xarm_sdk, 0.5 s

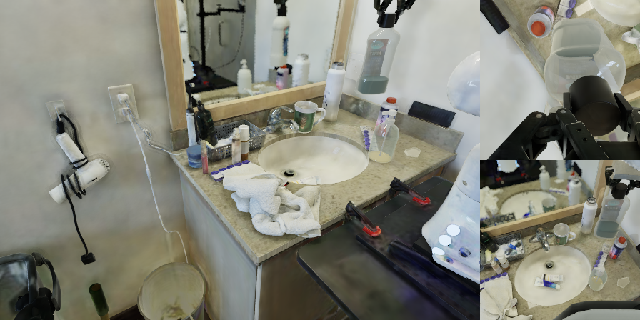R 509 -343 419, 18 -13 -98, 51 86 -2, 47. Camera -100 629 505, 72 -46 -52, -54 -84 1
arm.set_servo_cartesian([509.1, -343.2, 419.5, -178.8, 12.7, 149.9])
arm.set_gripper_position(454)

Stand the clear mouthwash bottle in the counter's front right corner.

arm.set_servo_cartesian([434.4, -347.1, 434.6, -180.0, 11.9, 132.8])
arm.set_gripper_position(61)
